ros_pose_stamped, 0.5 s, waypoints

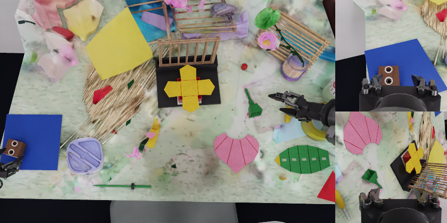R 453 -335 180, 47 54 -70, 41 58 71, 77. L 407 511 70, 58 -27 -77, -42 -91 0, 67. Camera 124 37 1326, 28 -3 -96, -11 -99 0
right_pose: {position: {x: 0.4529, y: -0.3353, z: 0.1804}, orientation: {x: 0.292, y: 0.876, z: 0.356, w: 0.147}}
right_gripper: {position: 0.0772}
left_pose: {position: {x: 0.4070, y: 0.5106, z: 0.0704}, orientation: {x: 0.918, y: -0.201, z: 0.334, w: 0.073}}
left_gripper: {position: 0.0672}

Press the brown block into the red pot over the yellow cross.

right_pose: {position: {x: 0.4530, y: -0.3354, z: 0.1805}, orientation: {x: 0.292, y: 0.876, z: 0.356, w: 0.147}}
right_gripper: {position: 0.0780}
left_pose: {position: {x: 0.4002, y: 0.5345, z: 0.0695}, orientation: {x: 0.922, y: -0.176, z: 0.339, w: 0.064}}
left_gripper: {position: 0.0684}
